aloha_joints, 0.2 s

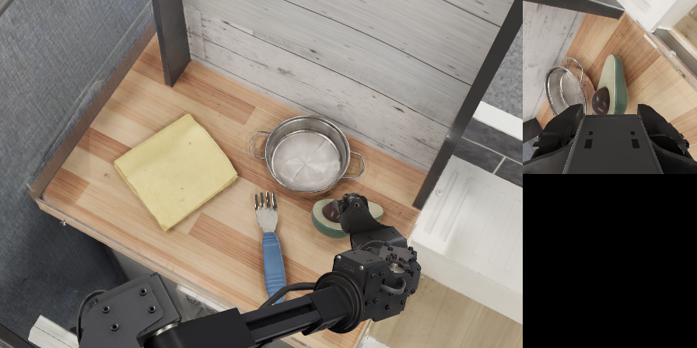R joints -32 11 32 52 48 -22, 312 -96 63, 45 38 -81, -61 -54 -59, 51. Camera 31 -142 843, 35 19 -92, 48 -88 0
[-0.561, 0.191, 0.553, 0.915, 0.835, -0.386, 1.00]

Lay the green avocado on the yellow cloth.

[-0.553, 0.194, 0.556, 0.918, 0.831, -0.388, 1.00]
